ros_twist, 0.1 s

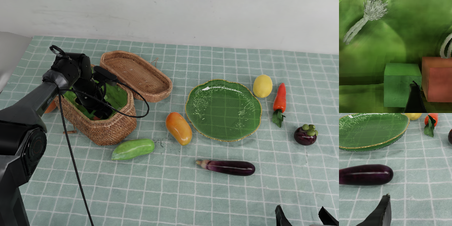R 168 -279 117, 92 10 -38, 7 -99 -9, 99. L 426 268 67, 6 -3 -100, -51 -86 -1, 52. Camera -14 3 739, 56 6 -82, 10 -99 0

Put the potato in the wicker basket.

right_twist: {linear: {x: 0.000, y: 0.000, z: 0.000}, angular: {x: 0.00, y: 0.00, z: 0.00}}
right_gripper: {position: 0.099}
left_twist: {linear: {x: 0.001, y: -0.010, z: 0.002}, angular: {x: 0.00, y: 0.00, z: 0.00}}
left_gripper: {position: 0.053}
